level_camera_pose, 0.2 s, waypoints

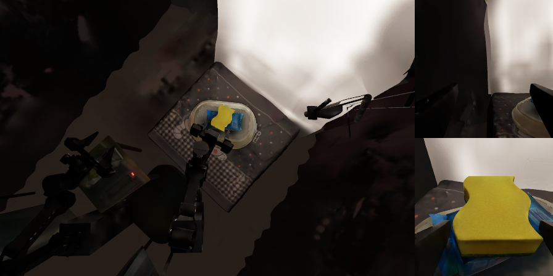R 45 1014 174, 45 35 83, 88 1 -48, 85. L -356 821 87, 65 -9 76, 76 4 -64, 70. Camera 1119, 0 99 12, 100 0 0
R511753294545535583588501452085 L411705272565491576576504436070

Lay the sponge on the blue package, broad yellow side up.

R511752293545535583588501452086 L411705272565491576576504435070
